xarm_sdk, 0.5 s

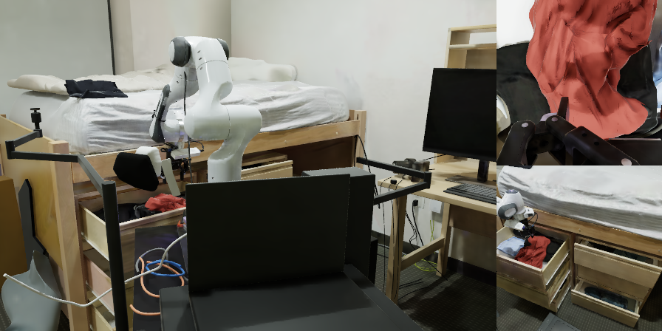R 579 126 -388, 9 6 -99, -45 89 1, 88. Camera -1263 260 133, 94 -25 -24, -26 -97 0
arm.set_servo_cartesian([579.1, 126.3, -387.8, 179.2, 6.4, -153.6])
arm.set_gripper_position(850)

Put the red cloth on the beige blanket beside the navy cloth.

arm.set_servo_cartesian([588.2, 126.2, -394.9, 179.8, 7.7, -151.5])
